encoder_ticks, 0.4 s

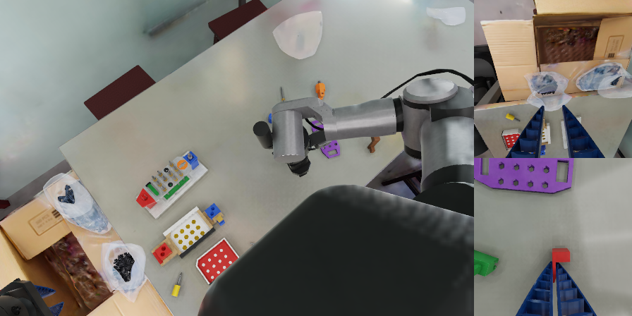R joints -35 -62 57 -101 -50 82 66, 276 -335 18, -7 -25 -97, -96 27 0, 4. L joints -47 88 -51 -116 83 65 -42, 351 311 188, 15 -5 -99, 99 0 15, 25. Camera 142 -1 886, 28 -23 -93, -64 -76 0
1648,1340,2699,901,1474,2980,2796,4,1517,3052,1464,731,2987,2785,1575,25

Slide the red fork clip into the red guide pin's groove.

1642,1317,2686,864,1457,3003,2805,0,1517,3052,1464,731,2987,2785,1575,25
